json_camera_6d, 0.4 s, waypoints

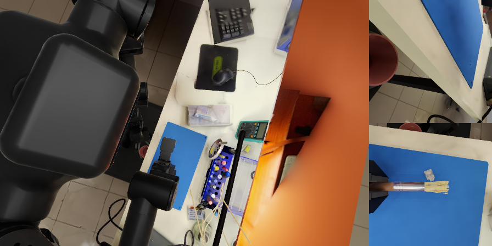R -73 174 882, 4 0 100, 97 23 -4, 13. L -177 144 1025, 23 91 35, -96 26 -5, 53. Camera 952, 0 -17 -99
{"right": {"position": [-0.073, 0.174, 0.882], "rotation": [0.231, -0.973, -0.005, 0.972, 0.231, -0.040], "gripper": 0.013}, "left": {"position": [-0.177, 0.144, 1.025], "rotation": [0.132, 0.326, -0.936, -0.965, 0.260, -0.045], "gripper": 0.053}}

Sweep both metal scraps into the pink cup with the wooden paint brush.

{"right": {"position": [-0.071, 0.180, 0.877], "rotation": [0.230, -0.973, 0.001, 0.972, 0.230, -0.042], "gripper": 0.000}, "left": {"position": [-0.176, 0.145, 1.025], "rotation": [0.133, 0.326, -0.936, -0.964, 0.261, -0.046], "gripper": 0.038}}
